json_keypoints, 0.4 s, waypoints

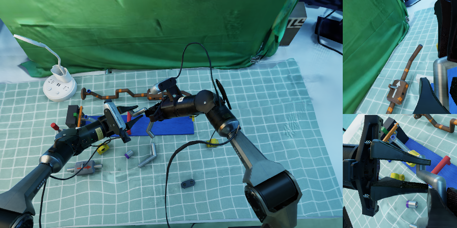R 388 18 212, 20 75 -64, 64 -59 -49, 14. L 393 65 200, 55 -78 -31, -81 -42 -40, 28. Camera 48 -27 902, 43 -3 -90, -3 -100 2
{"right": {"points": [364.4, -71.2, 288.1, 376.9, 28.4, 220.2, 398.8, 8.2, 203.3]}, "left": {"points": [326.8, 158.2, 236.4, 373.3, 54.9, 189.9, 412.7, 75.2, 209.5]}}

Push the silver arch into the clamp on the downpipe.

{"right": {"points": [364.5, -71.2, 288.4, 381.1, 24.7, 217.4, 394.9, 12.0, 206.7]}, "left": {"points": [305.3, 186.5, 246.9, 351.7, 83.2, 200.2, 391.6, 103.8, 220.0]}}
